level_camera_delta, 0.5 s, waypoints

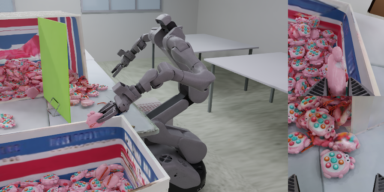R -256 631 2264, -67 73 -12, -18 0 98, 119. L -223 579 1270, -81 57 -12, -33 -28 90, 32. Base. Camera 760, 0 34 94, 100 0 0

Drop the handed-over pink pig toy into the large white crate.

R501501500500500500501 L504528467496494502468 B500500500
